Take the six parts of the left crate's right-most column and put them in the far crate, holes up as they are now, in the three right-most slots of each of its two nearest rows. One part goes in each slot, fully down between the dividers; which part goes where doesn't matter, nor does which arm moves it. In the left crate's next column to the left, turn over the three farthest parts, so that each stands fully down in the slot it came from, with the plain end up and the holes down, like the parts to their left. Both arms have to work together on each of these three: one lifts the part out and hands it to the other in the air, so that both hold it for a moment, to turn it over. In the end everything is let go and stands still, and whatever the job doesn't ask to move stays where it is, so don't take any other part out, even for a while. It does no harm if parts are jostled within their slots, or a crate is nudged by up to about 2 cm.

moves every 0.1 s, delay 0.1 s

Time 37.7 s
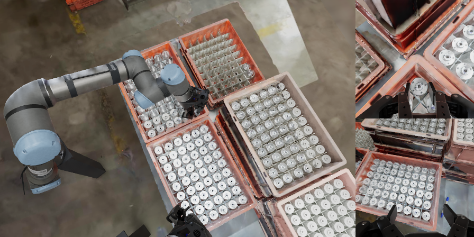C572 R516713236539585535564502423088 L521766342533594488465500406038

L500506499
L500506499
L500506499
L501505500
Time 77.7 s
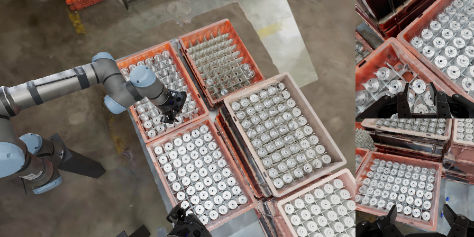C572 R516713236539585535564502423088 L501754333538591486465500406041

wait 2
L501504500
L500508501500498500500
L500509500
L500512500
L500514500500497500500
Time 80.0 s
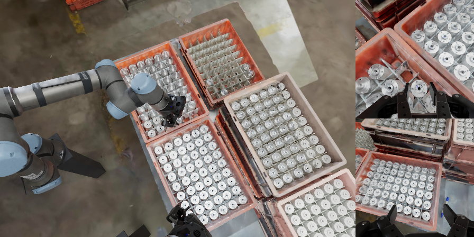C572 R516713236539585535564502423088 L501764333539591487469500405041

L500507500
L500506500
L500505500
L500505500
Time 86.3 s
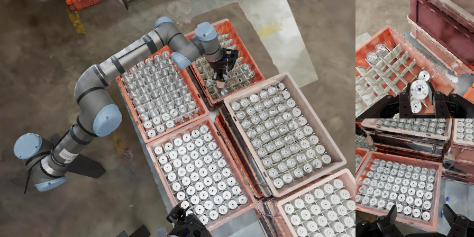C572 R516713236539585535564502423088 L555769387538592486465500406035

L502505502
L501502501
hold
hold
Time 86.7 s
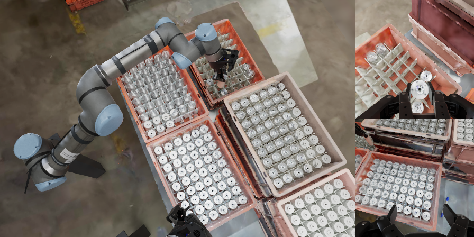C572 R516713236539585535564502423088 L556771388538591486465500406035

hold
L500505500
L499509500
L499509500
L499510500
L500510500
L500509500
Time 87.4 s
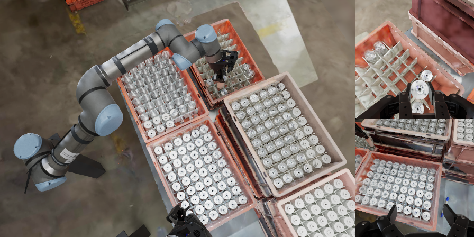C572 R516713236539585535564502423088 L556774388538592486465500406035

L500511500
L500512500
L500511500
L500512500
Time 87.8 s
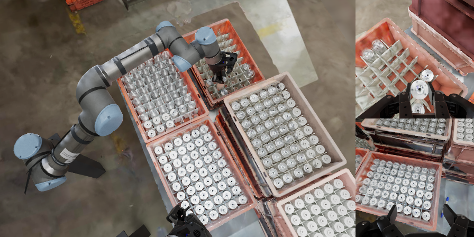C572 R516713236539585535564502423088 L556777388538592486465500406035

L500512500
L500512500
L500513500
L501513500
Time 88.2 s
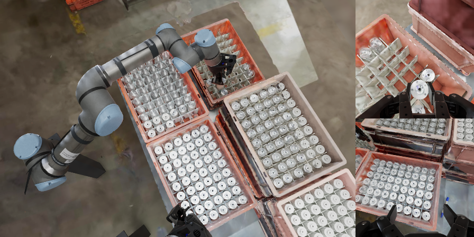C572 R516713236539585535564502423088 L556781388538592486465500406035

L501513500
L501514500
L500515499
L500515499
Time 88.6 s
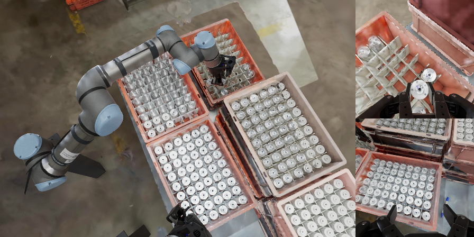C572 R516713236539585535564502423088 L556783388538591486465500406035

L500515499
L500514499
L500513499
L500512499
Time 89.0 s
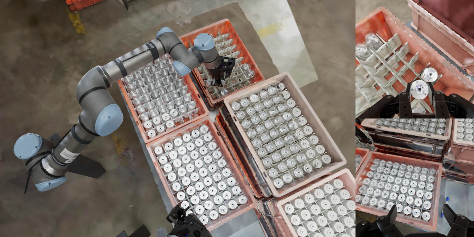C572 R516713236539585535564502423088 L556787388538591486465500406035

L500511499
L500510499
L500509499
L500508499
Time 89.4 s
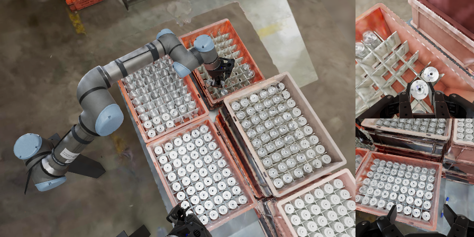C572 R516713236539585535564502423088 L556789388538591486465500406035

L500507499
L500507499
L500506499
L500506499
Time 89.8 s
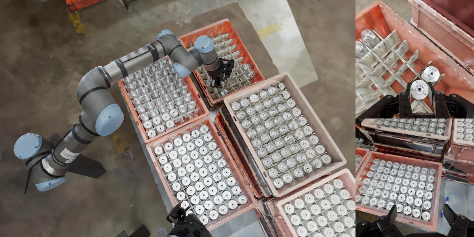C572 R516713236539585535564502423088 L556790388538591486465500406035

L500506499
L500506499
L500505499
L500505499
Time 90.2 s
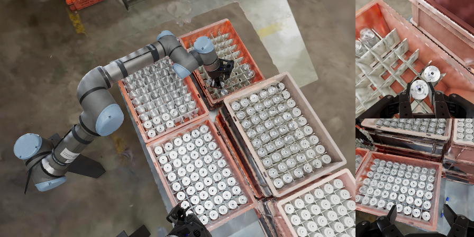C572 R516713236539585535564502423088 L556792388538591486465500406035

L500505500
L500505500
L500506500
L500506499
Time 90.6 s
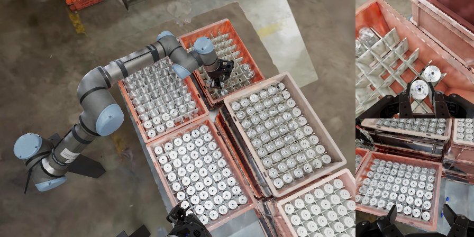C572 R516713236539585535564502423088 L556792388538591486465500406035

L500505499
L500504499
L500503499
L500502499
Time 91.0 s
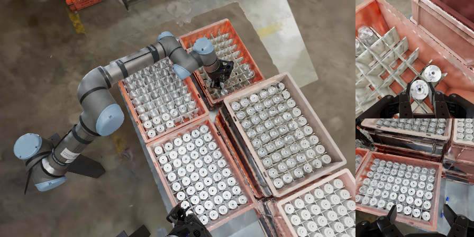C572 R516713236539585535564502423088 L556793388538591486465500406035

hold
hold
hold
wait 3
L500500501500500500514
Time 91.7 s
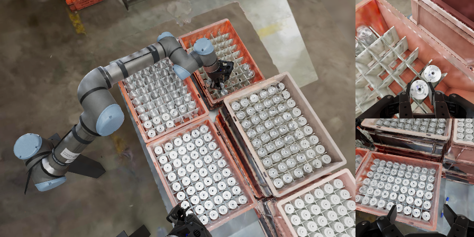C572 R516713236539585535564502423088 L556794388538591486465500406035

L500500501500500500507
L500500501500500500507
L500499501500500500507
L500496501
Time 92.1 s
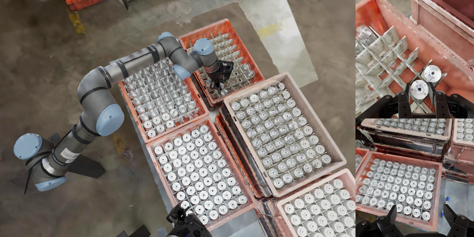C572 R516713236539585535564502423088 L556794388538591486465500406040

L500494500
L500483500
L500473500
L498456499
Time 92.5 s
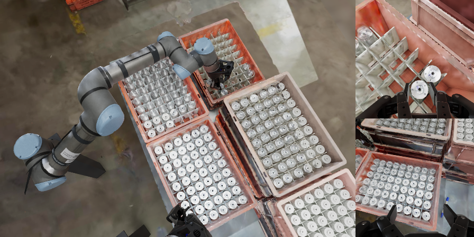C572 R516713236539585535564502423088 L556793388538592486465500406041

L496440497
L488432490
L480429483
L473430475
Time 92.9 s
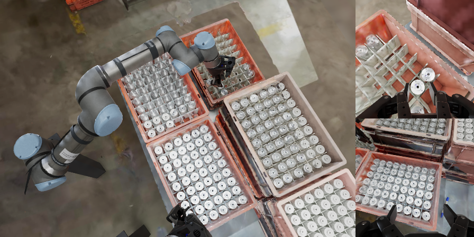C572 R516713236539585535564502423088 L555781387538592486465500406041

L467432470
L464434467
L462435466
L471451473
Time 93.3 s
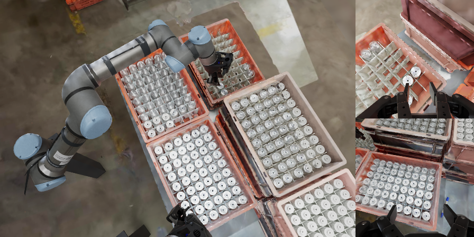C572 R516713236539585535564502423088 L548765381538591486465500406041

L479466481
L488480489
L493489494
L496493497
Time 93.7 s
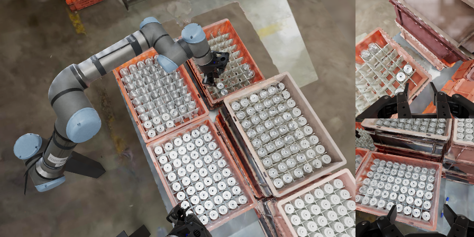C572 R516713236539585535564502423088 L543756376538591486465500406041

L498496498
L499497499
L499497499
L499497500
L499497500
L499497500
L499497500
L499497500
L499497500
L499498500
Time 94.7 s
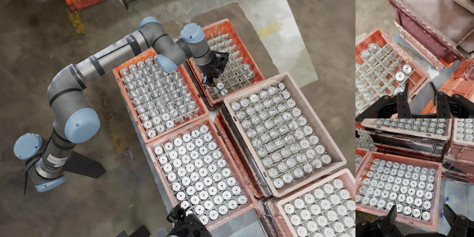C572 R516713236539585535564502423088 L542755375538592486465500406041

hold
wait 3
L499500498
L493497492
L485493483499501499500
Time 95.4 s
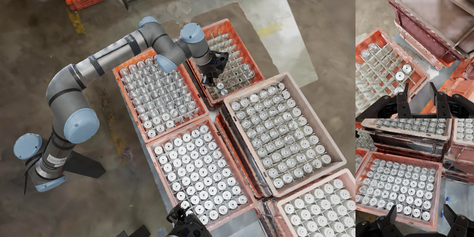C572 R516713236539585535564502423088 L542755375538592486465500406041

L474489472499502498500
L463486460499503498500
L451486449499504497500
L440487439499504497500
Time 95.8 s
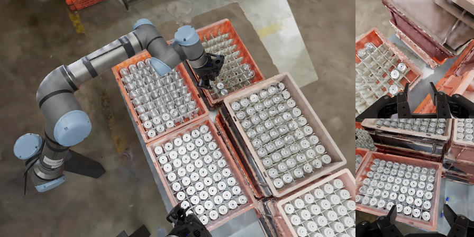C572 R516713236539585535564502423088 L536752369539591485464500407041

L431491432499505497500
L424496426498505497500
L419501424498505497500
L418507425498505497500
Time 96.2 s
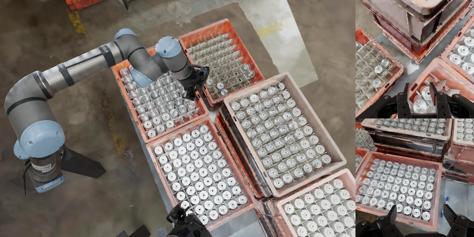C572 R516713236539585535564502423088 L520750354540590483461500408041

L420511429499505497500
L427514436499504498500
L438514446499503498500
L454512460
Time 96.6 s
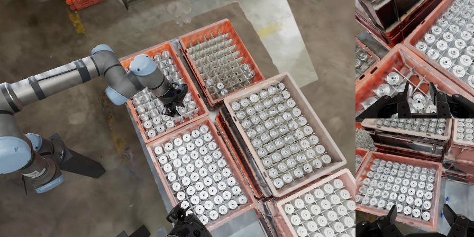C572 R516713236539585535564502423088 L501752337541589480457500410041

L470508474
L483505485
L492503492
L497501496
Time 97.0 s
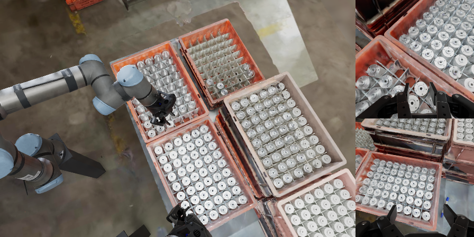C572 R516713236539585535564502423088 L492754329542588479456500410041

L499501498
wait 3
L500504499
L500508499
L500508499
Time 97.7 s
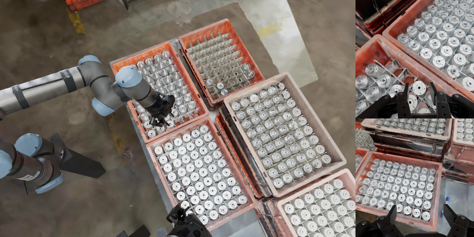C572 R516713236539585535564502423088 L492754329542588479456500410041

L500510499
L500513499
L501511499
L501512499
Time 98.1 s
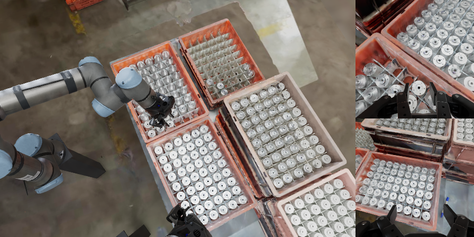C572 R516713236539585535564502423088 L492756329542588479456500410041

L501513499
L501513498
L501513498
L501512499
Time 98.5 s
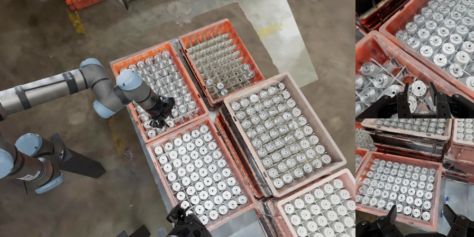C572 R516713236539585535564502423088 L492759328542588479456500410041

L501512499
L501511500
L501511500
L500510500
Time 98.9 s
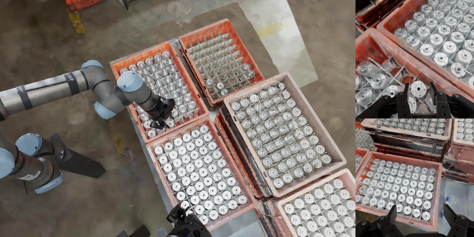C572 R516713236539585535564502423088 L492761328542588479456500410041

L500509500
L500508500
L500508500
L500507500
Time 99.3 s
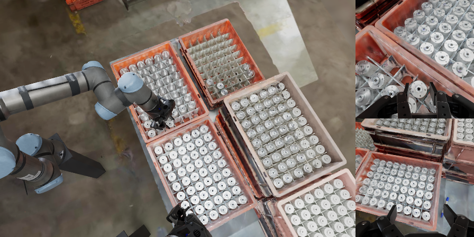C572 R516713236539585535564502423088 L492763328542588479456500410041

L501507500
L501507500
L501506500
L500505500
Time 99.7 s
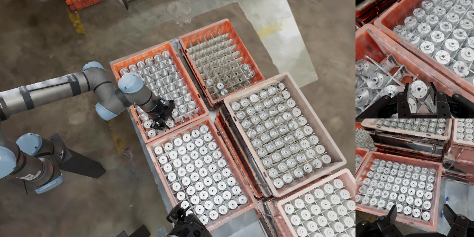C572 R516713236539585535564502423088 L492764328542588479456500410041

L500505500
L500505500
L500506500
L500506500
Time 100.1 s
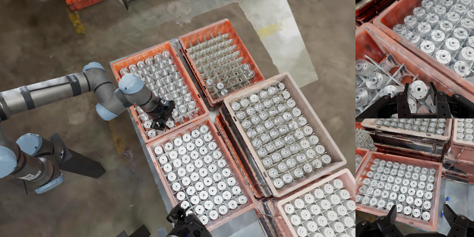C572 R516713236539585535564502423088 L492765328542588479456500410041

L500506500
L501506500
L501506500
L501505500
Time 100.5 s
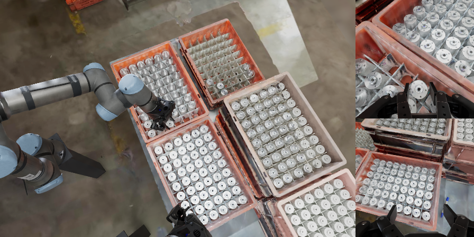C572 R516713236539585535564502423088 L492766328542588479456500410041

L500504500
L500503500
L500502500
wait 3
L500501500500500500460
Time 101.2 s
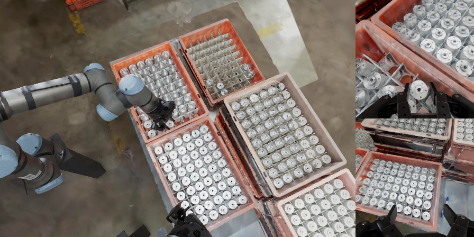C572 R516713236539585535564502423088 L492767328542588479456500410041

L500501500500500500460
L500500500500501500460
hold
L500497500500501500466
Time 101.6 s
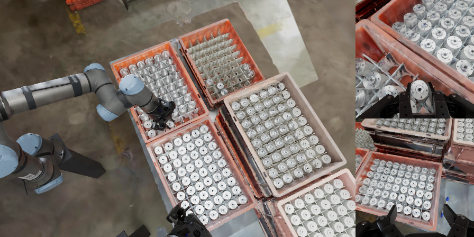C572 R516713236539585535564502423088 L492767328542588479456500410034

L500493500500500500466
L500481501500500500466
L500468501
L500449501
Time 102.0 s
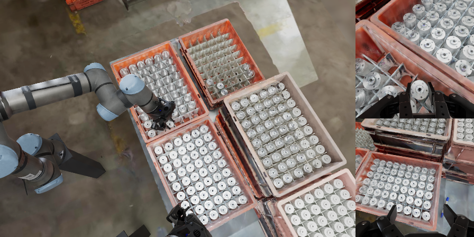C572 R516713236539585535564502423088 L492766328542588479456499410034

L500435501
L500425501
L500419500
L504417505
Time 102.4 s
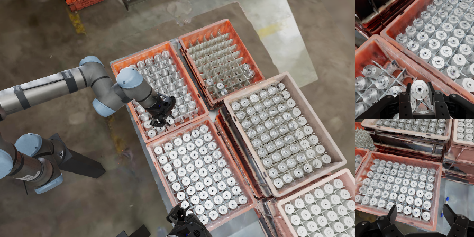C572 R516713236539585535564502423088 L492753328542588479456499410034

L508417510
L516421519
L522425527
L528430533
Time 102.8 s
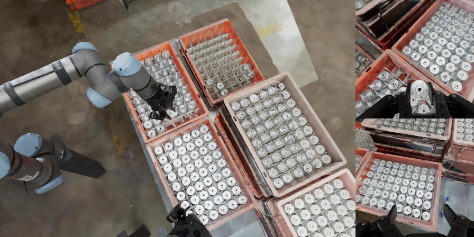C572 R516713236539585535564502423088 L494733330542588479456500410034

L531433537
L524449529
L517465520
L509480512
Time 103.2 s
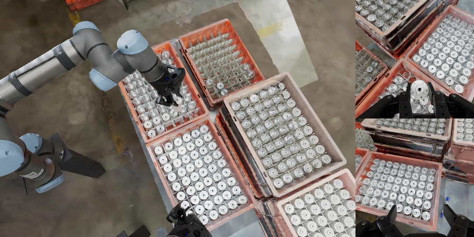C572 R516713236539585535564502423088 L501718338542588479456500410034

L504489506
L502494503
L501497502
L500498501
